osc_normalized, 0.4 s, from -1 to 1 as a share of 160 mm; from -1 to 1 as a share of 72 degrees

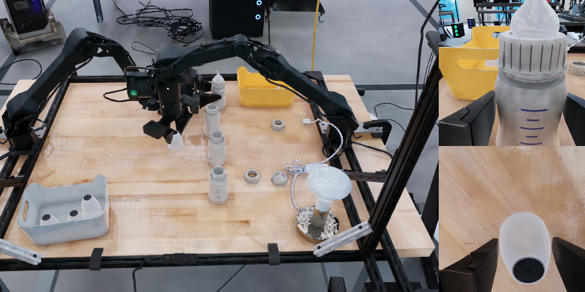R -7 24 55, -1 -1 -100, 83 -56 0, 41. L 205 -106 59, 4 -99 -10, -100 -4 0, 46. Camera -873 -73 813, 74 -3 -68, -3 -100 1

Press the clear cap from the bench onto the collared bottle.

[0.030, -0.107, 0.162, 0.002, 0.000, -0.001, 1.00, 0.000, 0.000, 0.000, 0.000, 0.000, 0.000, 0.99]
